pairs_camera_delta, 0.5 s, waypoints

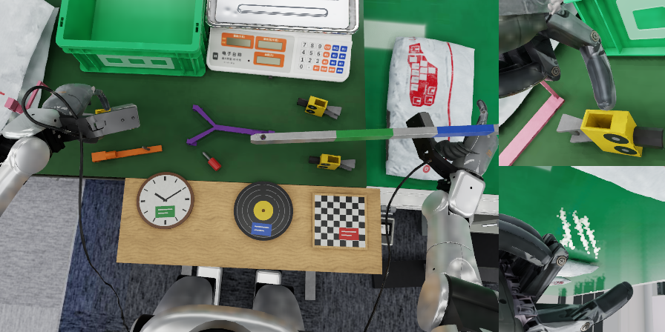R 449 -99 872, 10 -45 89, 74 -56 -36, 104, tips 84 84 130, 71 184 127, 26 100 80, 22 99 84, 8 124 87. L -306 -101 850, 17 19 97, 0 98 -20, 39, tips 42 -128 120, 24 -144 148, -11 -109 87, -17 -112 85, -26 -133 88. Camera 908, 0 -20 -98

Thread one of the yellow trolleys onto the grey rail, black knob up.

L: position x=-17 y=-15 z=+42 rotation rx=-0.4 ry=-1.1 rz=-5.2 grip=+5 thumb thumb_x=+0 thumb_y=-1 thumb_z=-1 index index_x=+0 index_y=+1 index_z=+0
